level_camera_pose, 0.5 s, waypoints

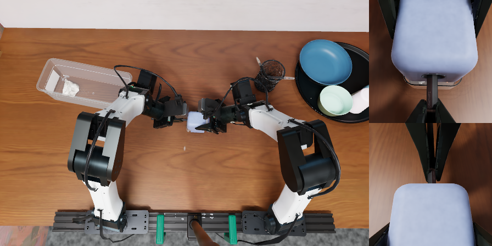R 60 835 302, -82 57 4, 6 2 100, 57. L -10 843 306, 70 71 -5, -4 -3 -100, 6. Camera 895, 1 94 33, 100 -1 0
R515709325418557504506502600057 L497711327570571495496497400006

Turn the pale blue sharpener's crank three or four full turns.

R515706327417555504506501600084 L498709328572569496495500400084
